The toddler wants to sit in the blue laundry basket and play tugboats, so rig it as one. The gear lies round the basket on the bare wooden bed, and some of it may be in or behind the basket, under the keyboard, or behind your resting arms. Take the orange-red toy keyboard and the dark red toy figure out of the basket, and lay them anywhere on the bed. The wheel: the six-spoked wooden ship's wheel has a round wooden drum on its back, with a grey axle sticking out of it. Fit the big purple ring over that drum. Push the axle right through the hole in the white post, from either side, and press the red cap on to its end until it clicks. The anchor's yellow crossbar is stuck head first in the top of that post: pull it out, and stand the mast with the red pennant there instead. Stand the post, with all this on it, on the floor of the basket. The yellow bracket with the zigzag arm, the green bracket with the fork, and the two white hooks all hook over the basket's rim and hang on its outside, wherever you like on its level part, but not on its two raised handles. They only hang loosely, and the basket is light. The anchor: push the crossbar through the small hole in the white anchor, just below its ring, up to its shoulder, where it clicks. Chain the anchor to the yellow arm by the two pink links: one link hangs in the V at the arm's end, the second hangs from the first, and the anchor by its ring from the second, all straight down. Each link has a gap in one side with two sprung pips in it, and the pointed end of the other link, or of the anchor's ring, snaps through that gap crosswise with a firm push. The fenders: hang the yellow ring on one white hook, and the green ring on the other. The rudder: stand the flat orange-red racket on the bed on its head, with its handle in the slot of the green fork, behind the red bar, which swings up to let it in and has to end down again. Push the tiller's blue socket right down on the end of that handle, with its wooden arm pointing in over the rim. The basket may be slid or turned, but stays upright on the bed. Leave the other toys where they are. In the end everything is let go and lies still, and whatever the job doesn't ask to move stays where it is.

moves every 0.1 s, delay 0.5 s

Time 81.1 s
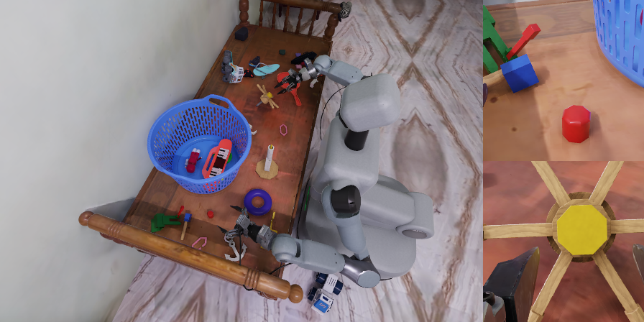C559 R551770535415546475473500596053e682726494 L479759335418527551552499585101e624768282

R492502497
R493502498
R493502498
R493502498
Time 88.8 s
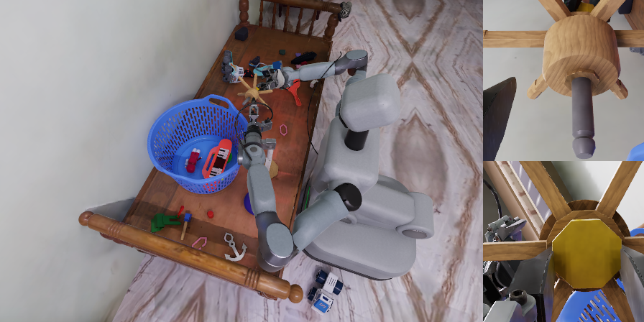C559 R516704467439470427424551542034e649704517 L513702448504507600497600493075e524682283

L497501510
L494502519
L495502521
L495501518
L497501515
L498501508
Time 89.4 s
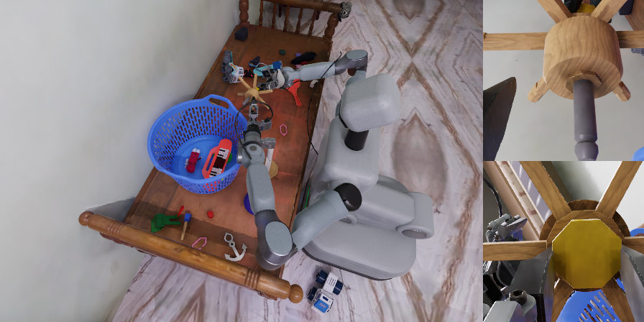C559 R516704467439470427424551542034e649704517 L512702449504507600497600493075e522681286

L499500507
L499500508
L500500508
L499501507
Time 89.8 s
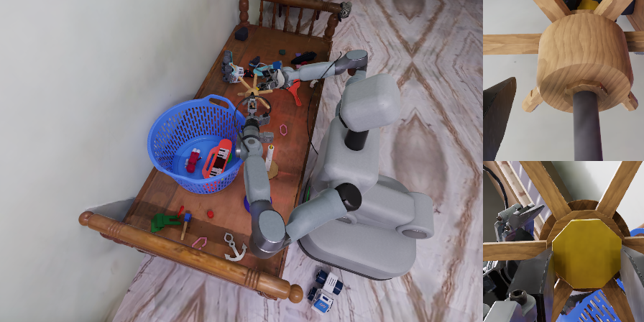C559 R516704467439470427424551542034e649704517 L511703457504507600497600493075e518680293

L499501507
L499501508
L499500505
L500499502
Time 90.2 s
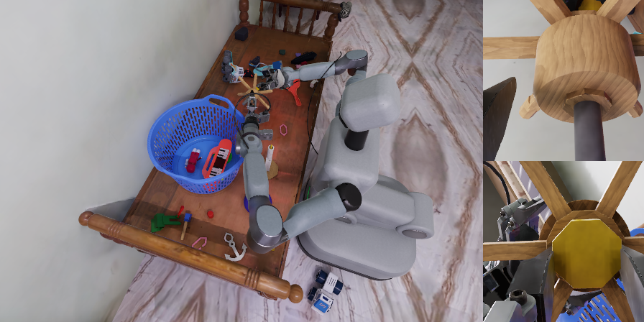C559 R516704467439470427424551542034e649704517 L511704460504507600497600493075e516680296

hold
L500500500499500499460
L500500500499500499460
L500499501500500500460
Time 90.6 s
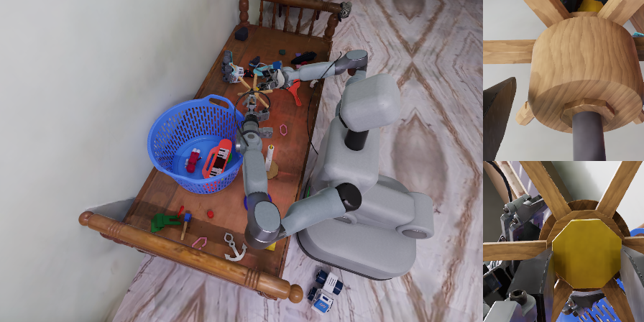C559 R516704467439470427424551542034e649704517 L511704462504508600497600493075e515679298

L500499500500500500460
L500499500500500500460
L500499500500500500460
hold
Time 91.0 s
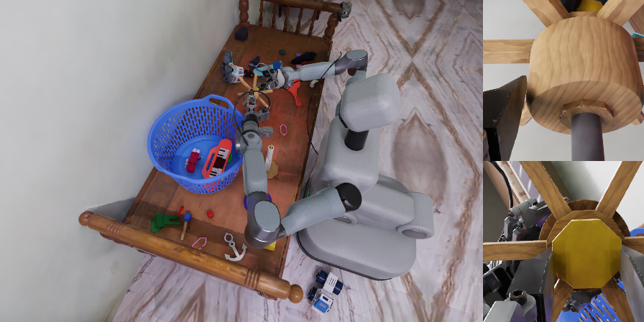C559 R516704467439470427425551542034e649704517 L511704462504508600498600492057e515679298

hold
hold
hold
R500500500500500500514
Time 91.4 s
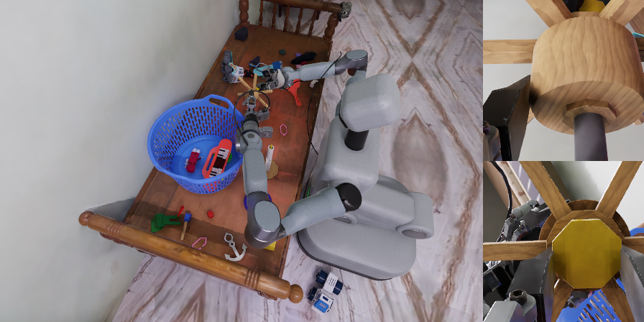C559 R516704467439470427425551542034e649704517 L511704462504508600498600492057e515679298

R500500500500500500513
R500500500500500500511
hold
hold
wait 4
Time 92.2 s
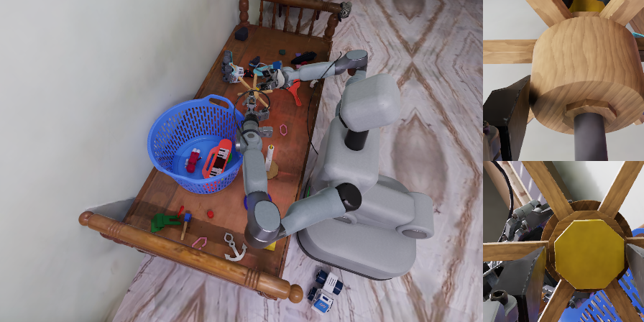C559 R516704467439469427424551541045e650705516 L511704462504508600498600492057e515679299

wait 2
R508505511 L511510504496503504490
R517509522 L522521507492506507490
R516508524 L522521506493505506490
R514505526 L520520505493504506490
R515504530 L523523505491505507490
R515505535 L525523505491506507490
R513503535 L523524504491506507490
R511502537 L523525503491506508490
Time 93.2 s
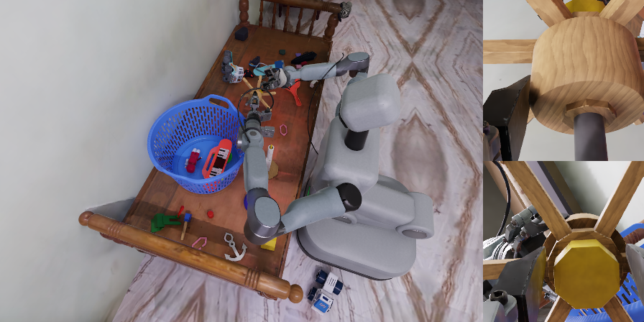C559 R522707474440470426424551541045e654709515 L518710465509517598489598483057e515676303

R510501537 L522524503492506508490
R505502522 L523526502491506508490
R501502508 L523529500490507510490
L518522500493505508490
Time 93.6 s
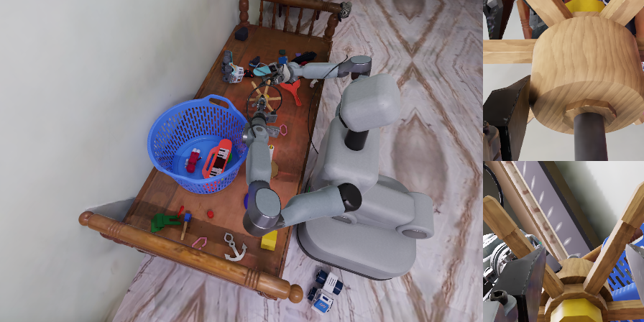C559 R527708485440469426424551541045e656711514 L526719467513530595479594473057e515672308

L516523498492505508490
L518529497490506511490
L514520498493505508490
L512521496493505508490
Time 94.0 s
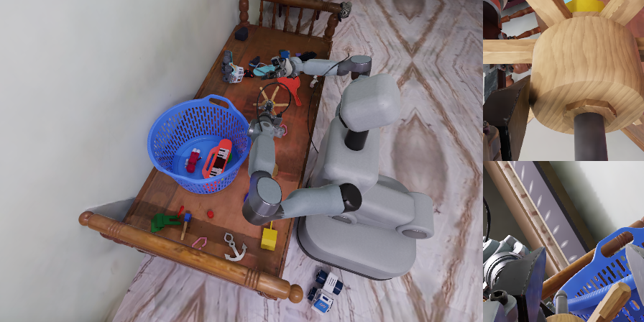C559 R530708494439469427424550542045e656711514 L535729468517544588464586464057e515668315

L512529494490506512490
L515532492489507514490
L513530491490508514490
L509529491490507514490
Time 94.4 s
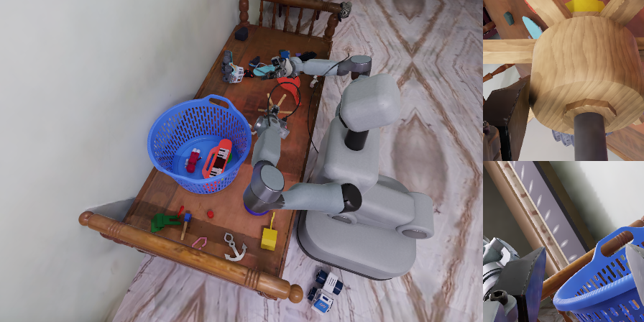C559 R530709494439469427424551542045e656711514 L541738468517555582452577458057e516663323

L506529490490507515490
Re501505499 L504526489490507515490
Re502506499 L502525489490506515490e502500521
L499523490491506516490e499504519
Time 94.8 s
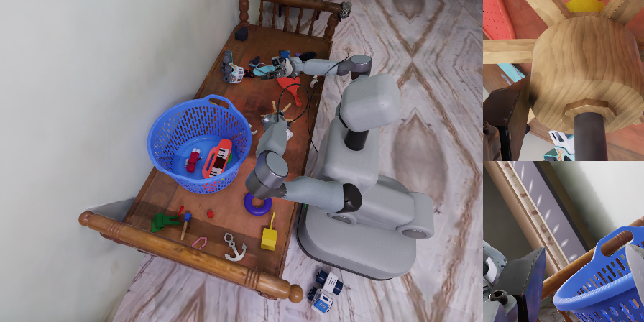C559 R530709494439469427424551542045e656711514 L546750465513569571435560454057e518657332

L502521490492507514490
L500519490492507515490
L495517490492507516490e502504520
L496517493495505511490e491517512
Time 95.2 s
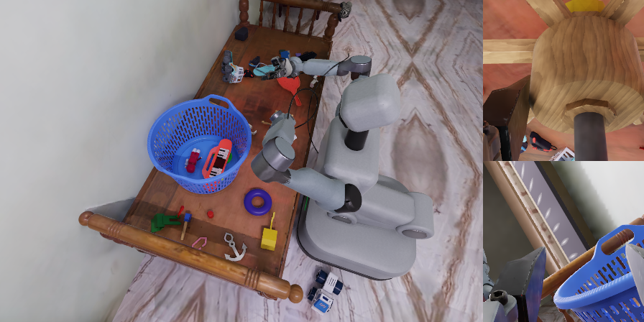C559 R530709494439470426424551541045e656712514 L547761461501581559419536453057e522653342

L502516497498502504490
L502515497498501502490
L500512497499501502490e486522502
L498510498499501502490e481528498
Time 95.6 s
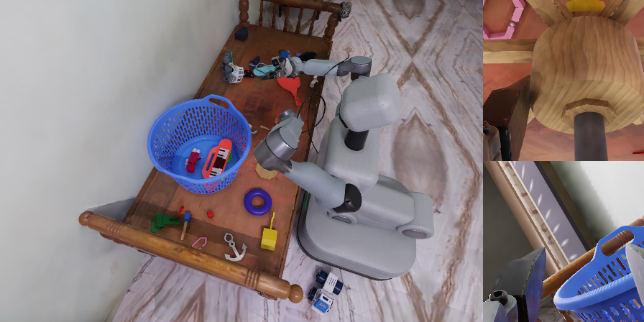C559 R530709494439470427424551542045e656712514 L545769457487586550409510459057e523653350

L503510498499501501490
L502508499
L500508498499500502490e488522500
L500508497e485527498
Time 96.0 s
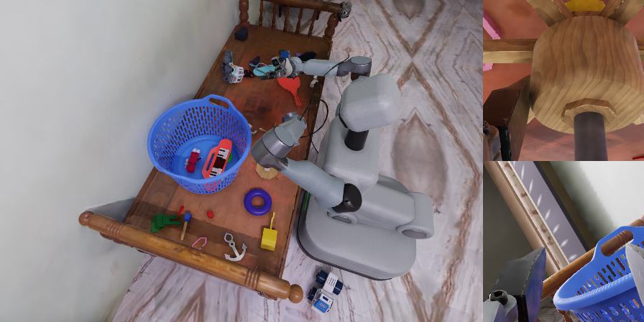C559 R530709494439470427424551542045e656712514 L545774456483586548408504461057e521658354

L504505500
Re501505499 L502501500
Re501505499
hold
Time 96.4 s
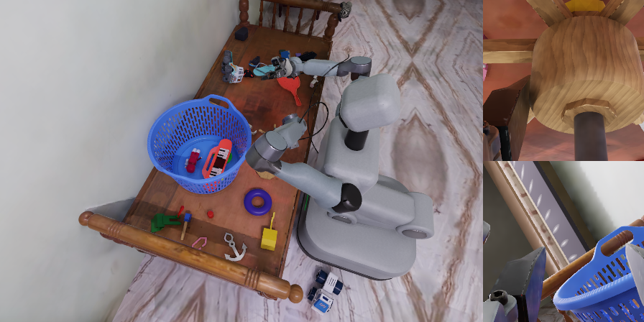C559 R530709494439470427424551542045e656713514 L544777455481586547408500462057e517665354

L499504499
L499507500
L500509500e490522498
L501509500e488527497
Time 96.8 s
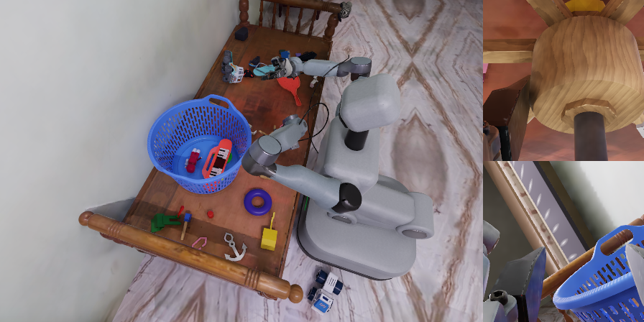C559 R530709494439470427425551542045e656713514 L545778455482587547408501462057e514670354

L502509500
L501507501
L499505500500500500514e495514498
L500503500500500500512e495513497
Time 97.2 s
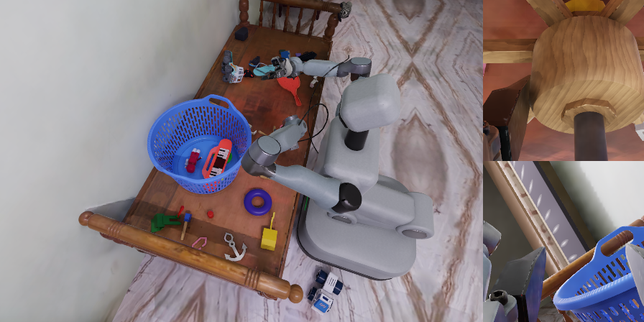C559 R530709494439469427424551542045e656714514 L545780455481586547407500462057e513672354

L501501500500500499510
hold
hold
hold
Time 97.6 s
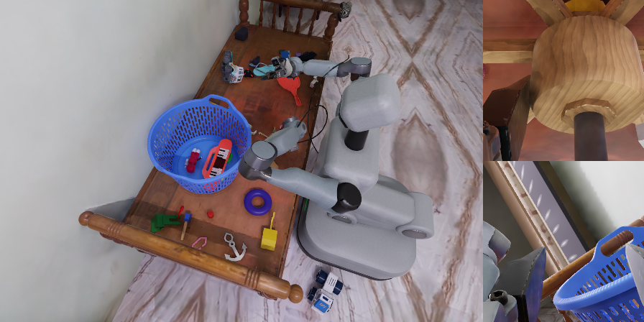C559 R530709494439469427424551542045e656714514 L545782455481587547407500462057e511678354

hold
hold
hold
hold
